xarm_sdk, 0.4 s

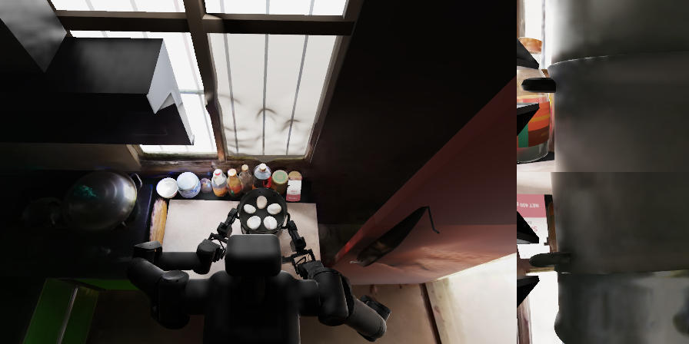R 367 -173 146, 95 31 3, -1 -7 100, 32. L 425 104 144, 92 -40 0, -1 -2 -100, 34. Camera -93 -10 1470, 49 0 -87, 1 -100 1
right.set_servo_cartesian([366.6, -172.8, 145.8, 88.2, -3.5, 107.9])
right.set_gripper_position(257)
left.set_servo_cartesian([425.0, 103.6, 143.8, -90.1, -1.3, -113.5])
left.set_gripper_position(269)

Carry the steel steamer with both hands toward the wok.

right.set_servo_cartesian([383.1, -164.4, 146.9, 88.0, -3.5, 108.1])
right.set_gripper_position(221)
left.set_servo_cartesian([440.9, 94.1, 145.0, -89.9, -1.3, -113.6])
left.set_gripper_position(227)
